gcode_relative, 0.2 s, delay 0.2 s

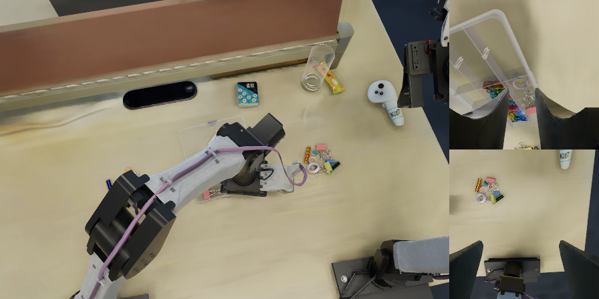R 272 -359 317, 44 -1 -90, -3 -100 0, 87. L 246 -13 35, -5 -11 -99, -97 24 3, 29. Camera 3 43 868, 38 -6 -92, -16 -99 0

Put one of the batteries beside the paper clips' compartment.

T2 G91 G1 X1.8 Y11.8 Z7.7 A-0.2 B0.0 C5.8 S29.2
